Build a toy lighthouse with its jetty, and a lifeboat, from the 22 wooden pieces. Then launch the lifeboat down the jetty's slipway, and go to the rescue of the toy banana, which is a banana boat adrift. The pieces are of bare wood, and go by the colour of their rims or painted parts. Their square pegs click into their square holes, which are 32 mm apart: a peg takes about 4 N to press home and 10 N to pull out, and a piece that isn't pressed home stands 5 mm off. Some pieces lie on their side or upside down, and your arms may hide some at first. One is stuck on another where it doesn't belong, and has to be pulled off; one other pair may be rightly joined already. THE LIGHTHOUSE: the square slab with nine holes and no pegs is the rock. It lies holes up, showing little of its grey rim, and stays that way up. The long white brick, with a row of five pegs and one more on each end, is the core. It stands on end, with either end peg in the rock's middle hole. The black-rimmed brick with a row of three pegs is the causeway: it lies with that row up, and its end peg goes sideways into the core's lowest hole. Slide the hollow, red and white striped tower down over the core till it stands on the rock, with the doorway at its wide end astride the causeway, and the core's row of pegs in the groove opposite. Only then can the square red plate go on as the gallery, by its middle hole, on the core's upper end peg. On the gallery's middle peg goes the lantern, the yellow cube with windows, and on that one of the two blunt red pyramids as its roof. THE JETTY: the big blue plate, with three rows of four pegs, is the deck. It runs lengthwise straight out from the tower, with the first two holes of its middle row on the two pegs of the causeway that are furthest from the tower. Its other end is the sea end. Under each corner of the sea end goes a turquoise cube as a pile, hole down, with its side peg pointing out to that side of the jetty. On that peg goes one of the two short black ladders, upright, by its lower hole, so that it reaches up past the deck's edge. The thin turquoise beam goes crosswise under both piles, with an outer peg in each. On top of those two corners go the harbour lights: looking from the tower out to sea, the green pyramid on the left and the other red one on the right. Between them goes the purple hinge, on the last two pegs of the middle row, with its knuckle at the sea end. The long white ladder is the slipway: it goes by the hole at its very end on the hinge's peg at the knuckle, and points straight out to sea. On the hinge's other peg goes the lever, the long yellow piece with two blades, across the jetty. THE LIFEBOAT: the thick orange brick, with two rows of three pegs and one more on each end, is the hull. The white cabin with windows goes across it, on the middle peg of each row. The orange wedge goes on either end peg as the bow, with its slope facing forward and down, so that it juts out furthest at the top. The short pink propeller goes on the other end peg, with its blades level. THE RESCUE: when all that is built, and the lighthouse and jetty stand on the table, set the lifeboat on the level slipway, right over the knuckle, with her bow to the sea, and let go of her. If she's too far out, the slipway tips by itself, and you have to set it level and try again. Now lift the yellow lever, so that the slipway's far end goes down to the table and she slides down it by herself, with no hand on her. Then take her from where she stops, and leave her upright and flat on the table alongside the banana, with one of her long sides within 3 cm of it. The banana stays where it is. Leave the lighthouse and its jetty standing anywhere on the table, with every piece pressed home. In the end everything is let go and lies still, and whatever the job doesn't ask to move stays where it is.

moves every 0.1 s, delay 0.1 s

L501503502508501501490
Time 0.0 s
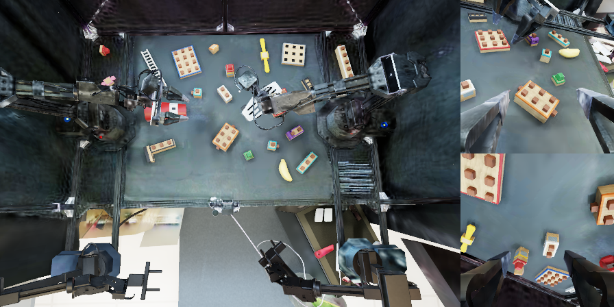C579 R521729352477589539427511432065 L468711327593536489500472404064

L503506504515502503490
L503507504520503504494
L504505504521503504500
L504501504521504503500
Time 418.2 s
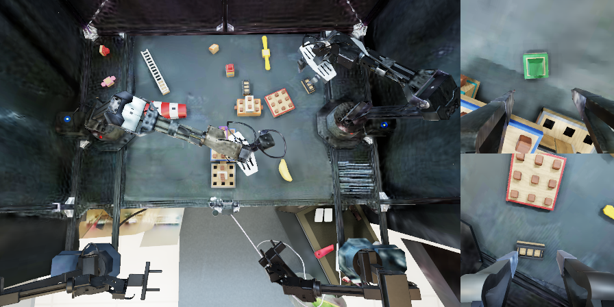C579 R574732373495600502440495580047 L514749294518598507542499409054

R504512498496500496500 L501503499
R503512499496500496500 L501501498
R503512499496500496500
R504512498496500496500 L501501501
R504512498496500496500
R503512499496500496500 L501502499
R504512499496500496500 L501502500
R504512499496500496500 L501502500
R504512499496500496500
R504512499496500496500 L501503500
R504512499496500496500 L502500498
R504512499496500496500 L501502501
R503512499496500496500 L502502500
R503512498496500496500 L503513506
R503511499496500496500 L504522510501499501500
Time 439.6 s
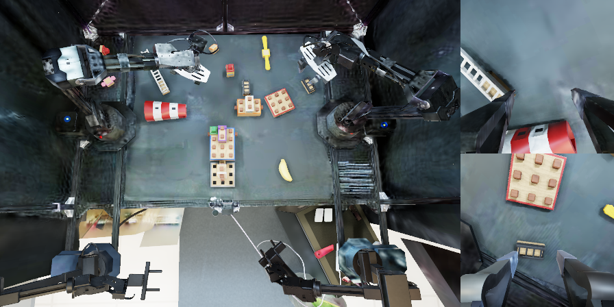C579 R574732373495600502440495580047 L460742374480596521591526469054

R503511498496500496500 L494499511502494502500
R503511499496500496500 L494499510502494501500
R504511499496500496500 L495499510502494501500
R504512498496500496500 L496499508502496501500
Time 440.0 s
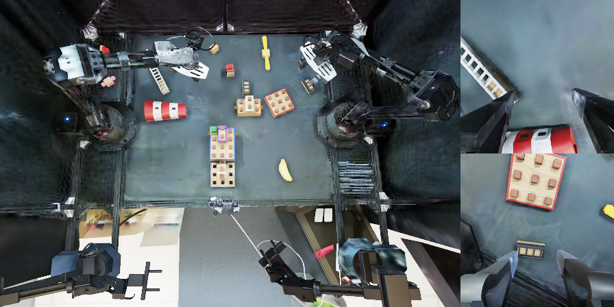C579 R574732373495600502440495580047 L458741377479595522593527475054

R503511499496500496500 L498499507501497501500
R503511498496500496500 L498500505
R502511499496500496500 L500499504
R504512498496500496500 L499500503
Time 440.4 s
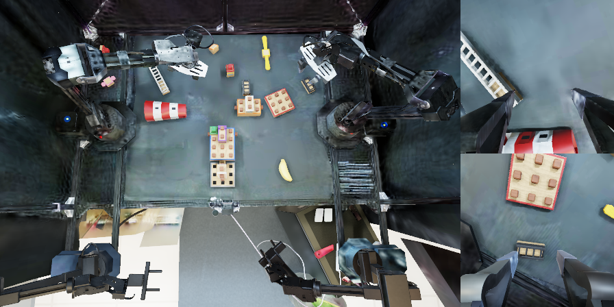C579 R574732373495600502440495580047 L457741378478595522593527477054

R503511498496500496500 L499500503
R503511499496500496500 L499500503
R504512498496500495500 L500500503
R502511499496500496500 L500500503
R503511498496500496500 L500499503
R502512498496500496500 L500499503
R503511499496500496500 L501500503
R502511499496499496500 L500500503
R503512499496500496500 L500500503
R503511498496500496500 L500499503
R503511498496500496500 L491497512504491502500
R503511498496500496500 L482495522506484503500
R503512498496500496500 L475496528508480504500
R502511499496499496500 L473498530508479505500
R503512498496500496500 L473501528508479505500
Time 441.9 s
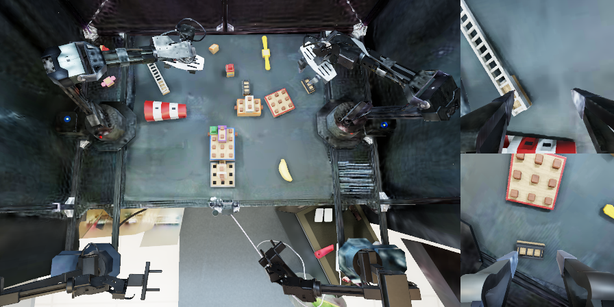C579 R574732373495600502440495580047 L451741385470593523595531499054

R503511499496500496500 L472504526508479506500
R503511498496500496500 L470506526508480506500
R503511499496500496500 L471507525508480506500
R503511499496500496500 L470508524508481506500
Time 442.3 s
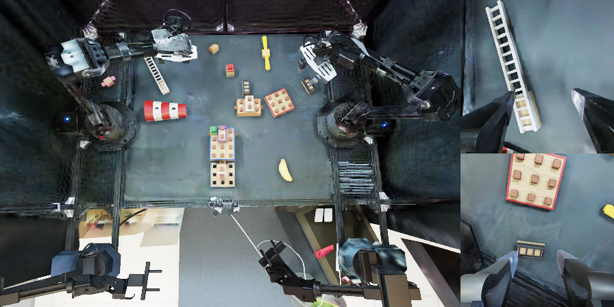C579 R574732373495600502440495580047 L443742395460589523591534525054

R503511498496500496500 L467509523508480506500
R503511498496500496500 L467509522509480506500
R503511499496500496500 L465510520509481507500
R503511499496500496500 L465509519509481507500
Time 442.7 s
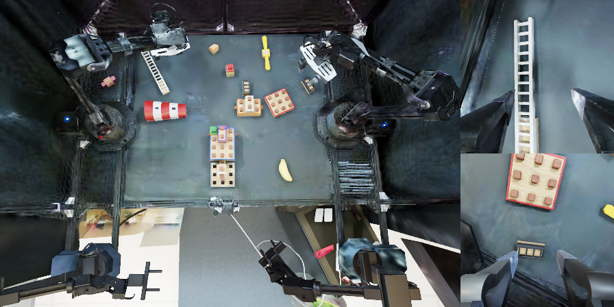C579 R574732373495600502440495580047 L433745404451585522580533550054

R503511499496500496500 L464509518509481507500
R503512499496500496500 L463509517509481508500
R502511499496500496500 L462509516510482508500
R503512498496500496500 L462508514510482508500
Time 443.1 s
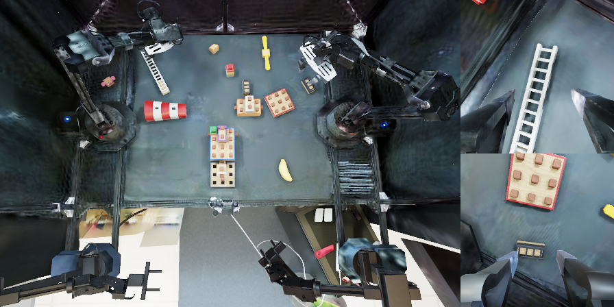C579 R574732373495600502440495580047 L422748411442579520565530570054

R503511499496500496500 L462506514510482508500
R503512498495500495500 L461506513510482508500
R504511499496500496500 L460506511510482508500
R503512499496500496500 L459506510511482509500
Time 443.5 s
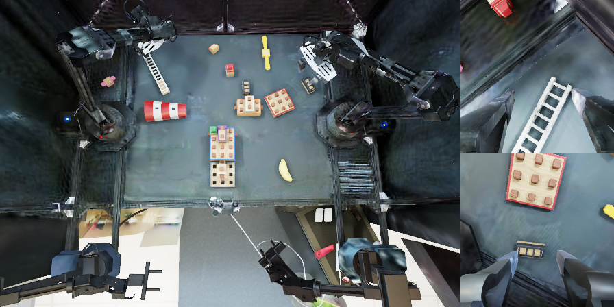C579 R574732373495600502440495580047 L409750418433573516546523586054

R503511499496500496500 L460506509511483509500
R504512498496500496500 L459506508511483510500
R503511499496500496500 L458505507511484510500
R503511499496500496500 L458505505511484510500
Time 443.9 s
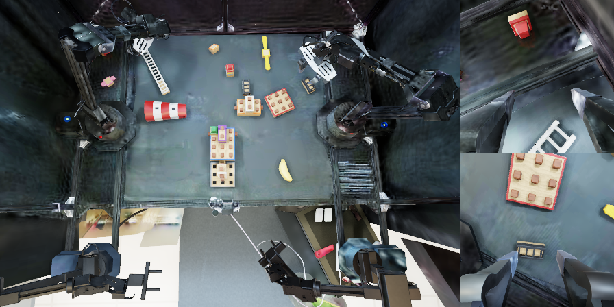C579 R574732373495600502440495580047 L396752422425565512525511596054

R503511499496500496500 L461504503509486509500
R503511498496500496500 L470503501506489508500
R503511498496500496500 L475503500504493506500
R503511499496500496500 L479505499502496505500
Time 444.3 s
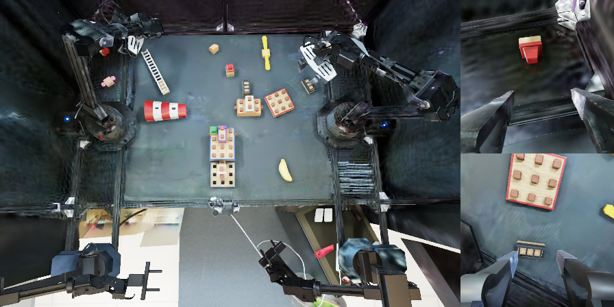C579 R574732373495600502440495580047 L385753424419559508511502599054

R503512498495500496500 L479505499501497505500
R503511499496500496500 L482504499501497504500
R503511499496500496500 L485503498501498504500
R503511498496500496500 L486504498501498503500
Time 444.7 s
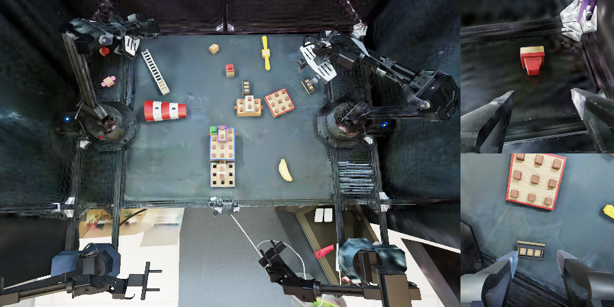C579 R574732373495600502440495580047 L380754425418557507508499600054

R503511499496500496500 L487503498500498503500
R503511499496500496500 L487504498500498503500
R503511499496500496500 L487503498500498503500
R503512499496500495500 L489502497499498503500
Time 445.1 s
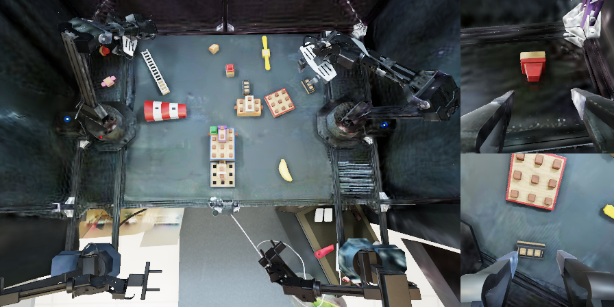C579 R574732373495600502440495580047 L377755425417556507506497600054

R503511499496500496500 L492501497499499503500
R503511499496499496500 L495500498
R502511499496500496500 L495500497499499503500
R503511498496500496500 L496500498
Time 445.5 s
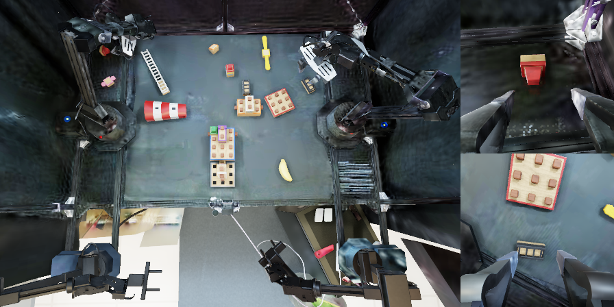C579 R574732373495600502440495580047 L376755425417556506506497600054

R503511499496500496500 L495500497
R503511499496499496500 L496500497
R503511498496500496500 L495499497
R503512499496500496500 L496499497
R503511499496500496500 L496500497
R503511498496499496500 L496499497
R503511499496500496500 L496499497
R503511498496500496500 L496500497
R503512499496500496500 L496500497
R504512498496500495500 L496499497
R503511498496500496500 L496499497
R503511499496500496500 L496500497
R503511499496500496500 L487502494
R503512499496499496500 L478505490498499502500
R503511499496500496500 L479504491497499502500
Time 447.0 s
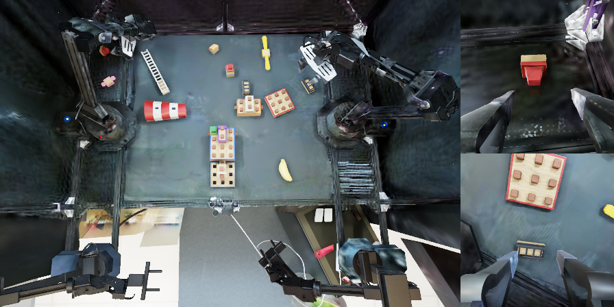C579 R574732373495600502440495580047 L374757424417555506506498600054

R503511498496500496500 L480505494498499502500
R503511499496500496500 L483505497
R503511498496500496500 L486505497
R503511499496500496500 L486505497498499502500
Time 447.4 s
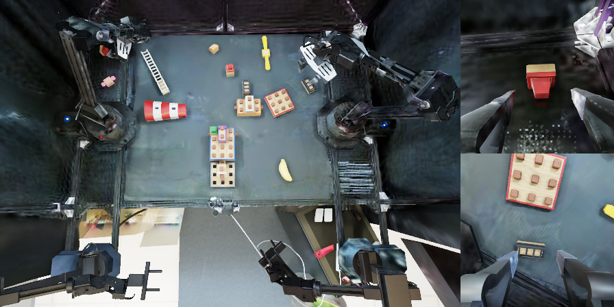C579 R574732373495600502440495580047 L369759424417556505505498600054

R503511499496500496500 L487505497
R503511499496500496500 L486506496498500503500
R503511499496500496500 L487504497498500503500
R503512499496500496500 L489504497498500503500
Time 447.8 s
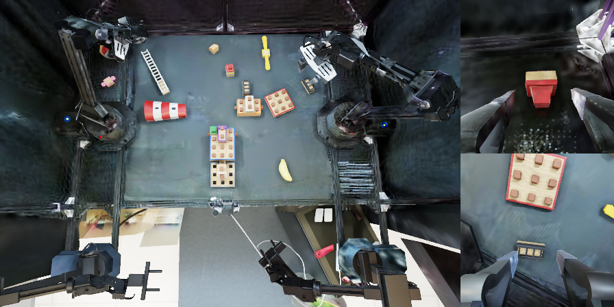C579 R574732373495600502440495580047 L366760424417555505505499600054

R503511498496500496500 L488504496
R503512498496500495500 L488505496
R502511499496500496500 L489504496
R503511498496500496500 L492503496
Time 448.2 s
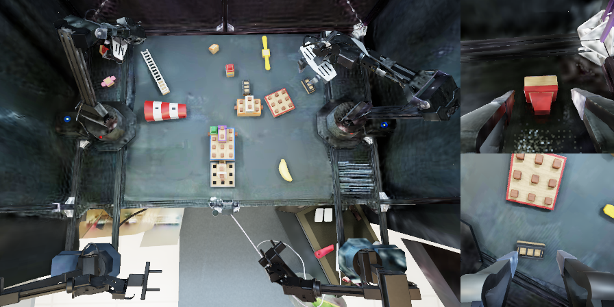C579 R574732373495600502440495580047 L364762424417555505505499600054

R503511499496500496500 L494501496
R502511498496499496500 L495500496499499502465
R503511499496500496500 L496500496499500502466
R503512499496500496500 L495501496498499502478
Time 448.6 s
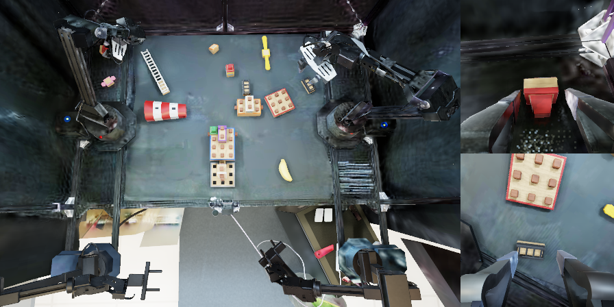C579 R574732373495600502440495580047 L364762424417555505505499600030

R503511498496500496500 L496500496498500502491
R503511498496500496500 L494500496499499502491
R503512498495500496500 L495500495498499502491
R503512498495499496500 L496500495
R503511498496500496500 L495500495
R503511499496500496500 L495500496
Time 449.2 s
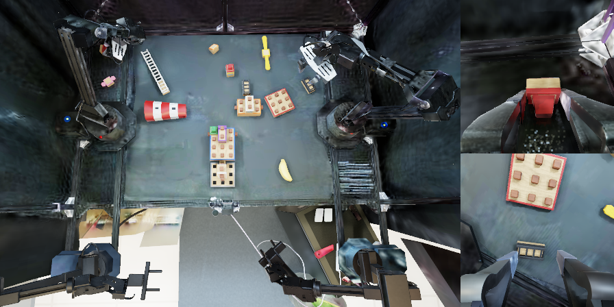C579 R574732373495600502440495580047 L364762424417555505505499600030

R503512499496500495500 L495500496
R504512498496500495500 L495500495
R503512499496500496500 L494501494498499502490
R503511499496500496500 L495500495
R503511499496500496500 L495500495
R503511498496500496500 L495500496
R503511498496499496500 L495500495
R503511499496499496500 L496500496
R503511498496500496500 L496500496
R503511498496500496500 L495500496
R503511498496500496500 L495500495
R503511499496500496500 L495500495
R502511499496499496500 L496500496
R503511498496499496500 L496500496
R503511498496499496500 L498486497
R503511498496500496500 L500473499499500501490
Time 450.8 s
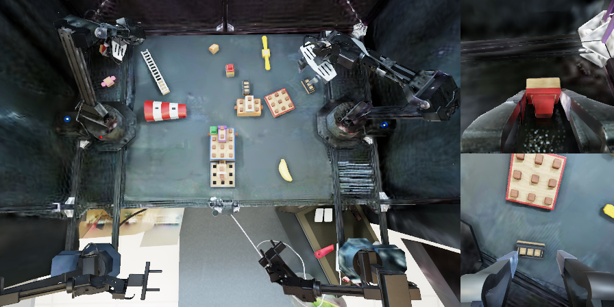C579 R574732373495600502440495580047 L363761424416555504505499600030

R503512498496499496500 L516471498497501496490
R503511498496500496500 L530475495495501492490
R503511499496500496500 L537481495495501490490
R503512499496500496500 L543484495494502489490
